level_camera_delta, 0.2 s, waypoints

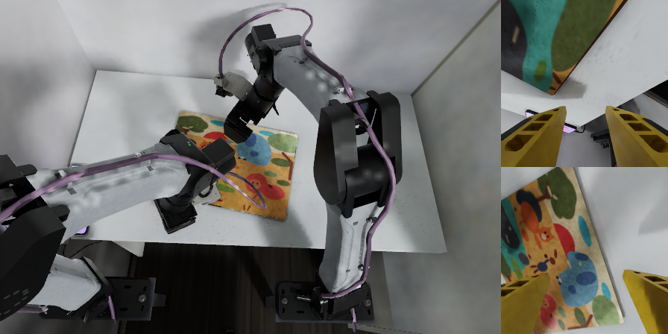R 44 634 403, -29 96 2, 47 12 87, 94. L -114 655 185, -29 96 2, 46 15 -88, 51. Camera 695, 9 91 41, 100 -10 0

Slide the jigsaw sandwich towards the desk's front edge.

R473524504499469501500 L482491489495541530495
